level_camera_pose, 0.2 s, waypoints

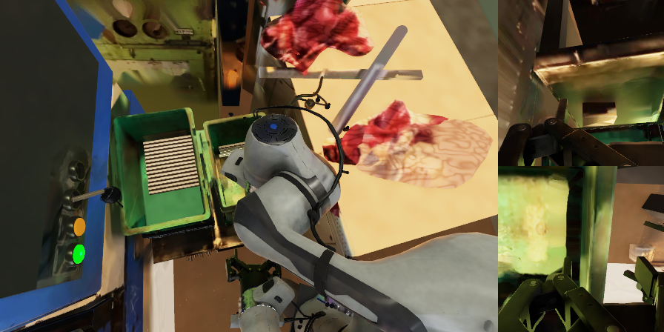R 86 667 82, 5 97 -23, 26 -23 -94, 65. L 83 777 -28, 2 78 62, -100 1 3, 88. Camera 857, 9 95 29, 100 -10 0
R522667271505597477526477406065 L521694243502578562400501503088

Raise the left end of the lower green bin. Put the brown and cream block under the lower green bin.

R523656277505598480522480405088 L520694243502578563400500502088
